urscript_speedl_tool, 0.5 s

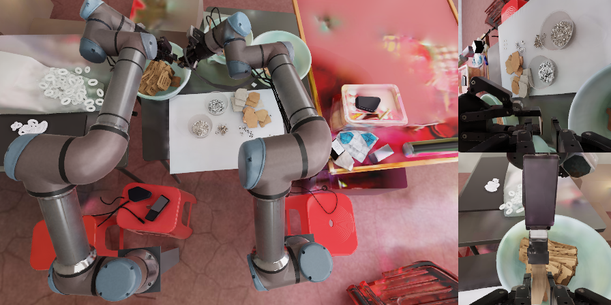R -152 885 649, -70 71 4, 6 0 100, 20. L -189 865 650, 71 70 -4, -70 71 4, 25. Camera 1108, 4 95 30, 100 -4 0

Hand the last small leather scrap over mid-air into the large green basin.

speedl(in_tool([0.001, 0.000, 0.000, 0.00, 0.00, 0.00]), a=5) # right
rq_move(226) # right
speedl(in_tool([0.000, -0.001, 0.000, 0.00, 0.00, 0.00]), a=5) # left
rq_move(255) # left
